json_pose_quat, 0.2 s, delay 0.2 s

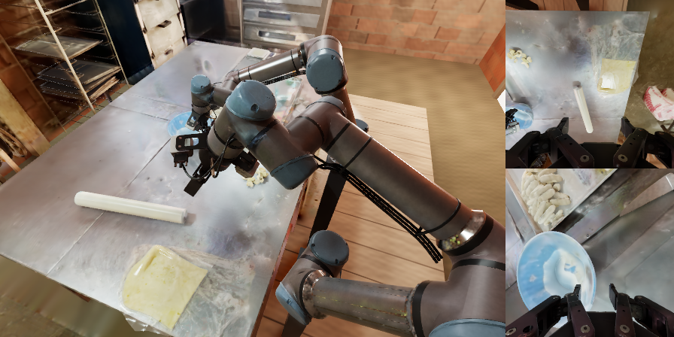R 677 -106 152, 25 -17 -95, -79 53 -30, 50. L 368 373 444, 50 0 -86, 0 100 0, 88. Camera 77 727 949, 25 -63 -73, -93 -37 0
{"right": {"position": [0.677, -0.106, 0.152], "rotation": [0.070, -0.467, 0.871, -0.136], "gripper": 0.050}, "left": {"position": [0.368, 0.373, 0.444], "rotation": [0.260, 0.000, 0.966, 0.000], "gripper": 0.088}}

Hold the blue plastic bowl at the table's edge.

{"right": {"position": [0.688, -0.112, 0.102], "rotation": [0.070, -0.464, 0.872, -0.137], "gripper": 0.032}}
